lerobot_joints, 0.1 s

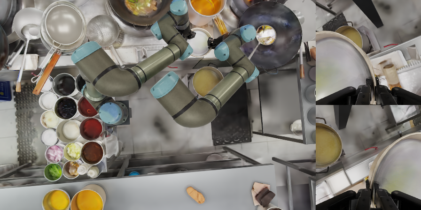R joints 37 -102 127 -107 -75 -29, 358 -367 310, 13 28 -95, 40 86 31, 6. L joints 36 -72 100 -127 -105 -30, 416 -227 311, -12 -27 -96, 39 87 -29, 7. Camera -13 9 1470, 4 -4 -100, -6 -100 4
{"right_j1.pos": 36.5, "right_j2.pos": -102.4, "right_j3.pos": 127.1, "right_j4.pos": -106.6, "right_j5.pos": -74.8, "right_j6.pos": -29.0, "right_grip.pos": 7, "left_j1.pos": 36.4, "left_j2.pos": -72.3, "left_j3.pos": 99.7, "left_j4.pos": -126.7, "left_j5.pos": -105.4, "left_j6.pos": -30.0, "left_grip.pos": 8}

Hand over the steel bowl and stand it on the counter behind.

{"right_j1.pos": 36.5, "right_j2.pos": -102.4, "right_j3.pos": 127.1, "right_j4.pos": -106.6, "right_j5.pos": -74.8, "right_j6.pos": -29.0, "right_grip.pos": 0, "left_j1.pos": 36.4, "left_j2.pos": -72.3, "left_j3.pos": 99.6, "left_j4.pos": -126.5, "left_j5.pos": -105.5, "left_j6.pos": -29.8, "left_grip.pos": 0}
